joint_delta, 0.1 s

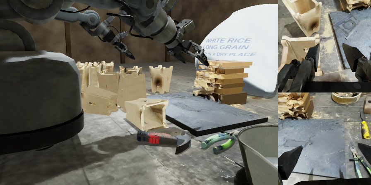R joints -91 68 22 114 21 -27 7, 415 -201 231, 79 14 -60, 15 -99 -2, 101. L joints 94 -59 -42 -108 -27 31 12, 410 350 223, 73 -14 -67, -16 -99 2, 43. Camera -80 -835 298, 40 89 -21, 91 -41 0

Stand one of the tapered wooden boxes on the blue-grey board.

L503527470528482507530499
